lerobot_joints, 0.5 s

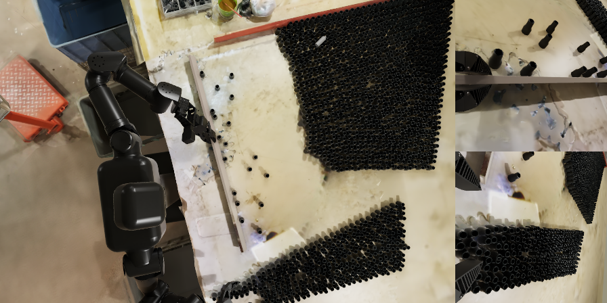R joints 8 -36 -48 -142 7 82 83, 370 -451 142, 76 29 -58, 36 -93 0, 94. L joints 86 70 70 -151 21 20 -32, 315 212 42, 43 -55 -72, -89 -10 -45, 13. Camera 365 84 1476, 1 4 -100, 99 -15 0
{"right_j1.pos": 8.4, "right_j2.pos": -36.0, "right_j3.pos": -48.5, "right_j4.pos": -142.3, "right_j5.pos": 7.3, "right_j6.pos": 82.3, "right_j7.pos": 82.7, "right_grip.pos": 100, "left_j1.pos": 85.9, "left_j2.pos": 70.1, "left_j3.pos": 70.4, "left_j4.pos": -151.0, "left_j5.pos": 20.8, "left_j6.pos": 19.7, "left_j7.pos": -32.0, "left_grip.pos": 14}

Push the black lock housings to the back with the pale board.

{"right_j1.pos": 8.4, "right_j2.pos": -36.0, "right_j3.pos": -48.5, "right_j4.pos": -142.3, "right_j5.pos": 7.3, "right_j6.pos": 82.3, "right_j7.pos": 82.7, "right_grip.pos": 100, "left_j1.pos": 81.8, "left_j2.pos": 86.1, "left_j3.pos": 71.5, "left_j4.pos": -134.6, "left_j5.pos": 27.1, "left_j6.pos": 18.3, "left_j7.pos": -31.0, "left_grip.pos": 0}
